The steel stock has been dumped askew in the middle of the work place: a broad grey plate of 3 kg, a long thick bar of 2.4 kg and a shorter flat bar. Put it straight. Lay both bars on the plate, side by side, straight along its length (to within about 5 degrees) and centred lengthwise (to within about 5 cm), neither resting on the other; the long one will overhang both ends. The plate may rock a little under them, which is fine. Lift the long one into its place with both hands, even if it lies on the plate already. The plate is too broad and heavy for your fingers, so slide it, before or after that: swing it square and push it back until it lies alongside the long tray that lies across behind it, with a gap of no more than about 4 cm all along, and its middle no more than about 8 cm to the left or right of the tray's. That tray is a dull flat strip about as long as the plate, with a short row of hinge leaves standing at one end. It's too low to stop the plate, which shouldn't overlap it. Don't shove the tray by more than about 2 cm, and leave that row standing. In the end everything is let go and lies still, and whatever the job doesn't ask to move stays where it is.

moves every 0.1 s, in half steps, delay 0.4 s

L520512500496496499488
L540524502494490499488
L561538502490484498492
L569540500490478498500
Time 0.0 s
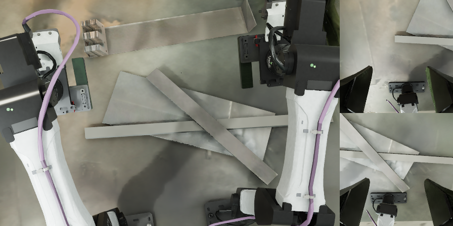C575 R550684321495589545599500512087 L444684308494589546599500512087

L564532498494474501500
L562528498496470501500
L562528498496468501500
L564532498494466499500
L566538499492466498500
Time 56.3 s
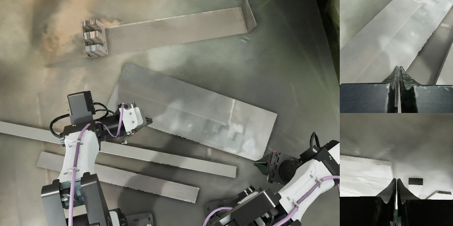C575 R560750282479596518468511406001 L489738310589533531531507405001

R496500501501502504500 L571482483504496499500
R496498501501502504500 L570480487504496499500
R496500501 L570480487506496499500
R496500501501502504500 L571478490509496498500
L569478489509494498500
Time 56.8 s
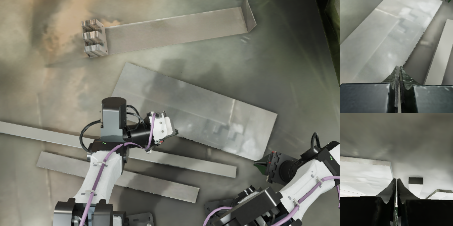C575 R560750282477596518466510407001 L507739303591534523523503403001

R498500500499502504500 L569480489509494498500
L571482490507494497500
R498500500499502504500 L571488492505494497500
L568496495505492497500
R498498500 L563494502507492495500
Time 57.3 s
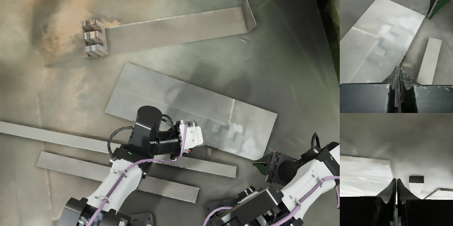C575 R559750282475595519464509407001 L525738295592535514515501401001

L557486511510490492500
L551476518512490490500
L540468526515490489500
L533468529515490487500
L525476527515492489500
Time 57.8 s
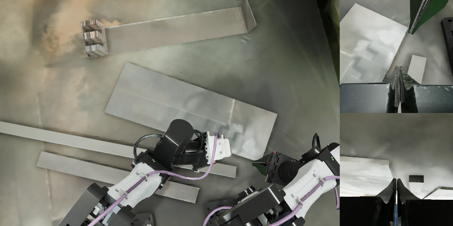C575 R559750282474595519464508407001 L538742287592539508510498400001

L522482525513492488500
L520482522513494488500
L520480522513494488500
L518480520513494488500
L518480520512494490500
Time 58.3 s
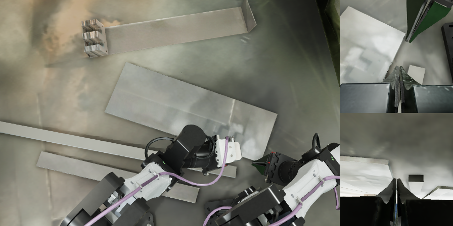C575 R559750282473595519463508407001 L545745285592539508510497401001

L516478520512494490500
L512474521512494490500
L510470522512494490500
L508470522512494490500
L508470522512494490500
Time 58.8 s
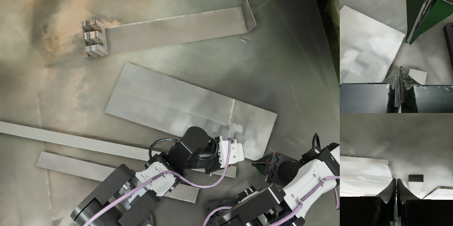C575 R559750282473595519463508407001 L547748285592539508510497401001

L508470522512494490500
L506474520510494492500
L504480513507496493500
L502484509505496495500
L501488504
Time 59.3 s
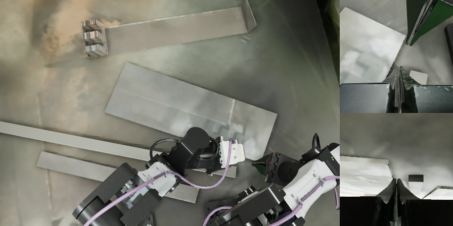C575 R559750282473595519463508407001 L548748286592538509510499401001

L500492502
L498494500
L498496498
L498498498
hold
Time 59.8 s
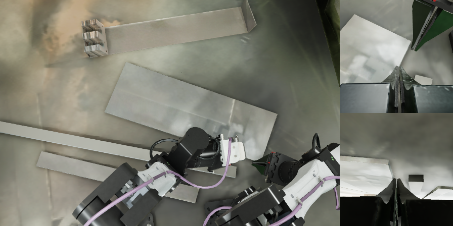C575 R559749282474595519463508407001 L548746288593535512513502401001

L498504498
L498504498
L498504498
L498504498
L498504498
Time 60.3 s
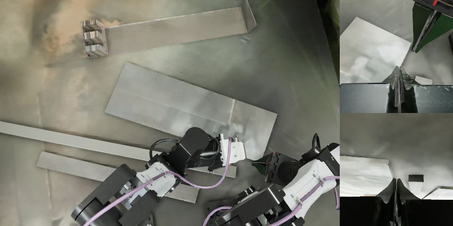C575 R559749282474595519463508407001 L549745288593534513513503401001

L498504498
L496504497
L498504498
L498504498
L498502498
hold
R497510493 L496512491
R494518489 L493518484
R494526489 L493528486498502502500
R497532493 L498532491
R504530499503498495500 L499538496497500504500
R509530504504496493500 L494548491495500507500
R511528504503496495500 L493546493492500509500
R515524507503496495500 L495544495492500509500
R517520516504496493500 L496542501492498509500
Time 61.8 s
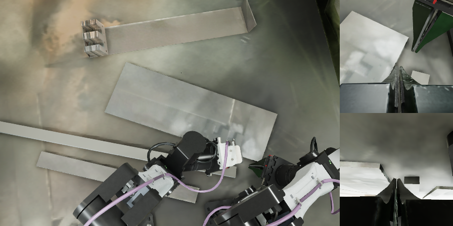C575 R557751280471594518461506408001 L547747286593534513513502401001

R522518523504496491500 L493542505492498511500
R527514530506496489500 L493538513494494511500
R532510535509498487500 L494534519496492511500
R534506533511500486500 L496532522498492512500
R538502534513500484500 L495528525500492510500
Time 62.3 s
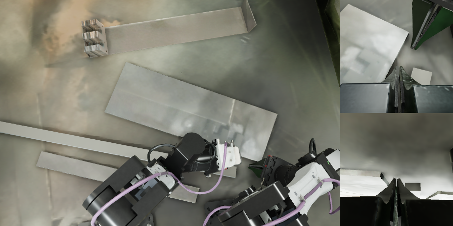C575 R558755280473594519461507408001 L547751286593535513513502401001

R540502534513500484500 L495524527500490510500
R542500535514500482500 L496522530502490509500
R544500535514500482500 L498518530502492509500
R546498538514500480500 L500514531505492507500
R549498540516500479500 L499510535505492505500
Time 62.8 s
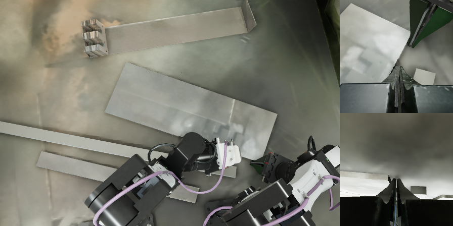C575 R559755283474594521460509409001 L547751288592535515515502401001

R545496540516500481500 L500510533505492505500
R545496540516500481500 L500510533505492505500
R545496540516500481500 L500510533505492505500
R545496540516500481500 L500510533505492505500
R545496540516500481500 L500510533505492505500
R546496538516500481505 L500510533505492505500
R544498535514500482505 L500510531505494505500
R540498533513500484505 L499510526505494505500
R537498530511500484505 L498510522505494505500
R532500523511500486505 L496510518503496505500
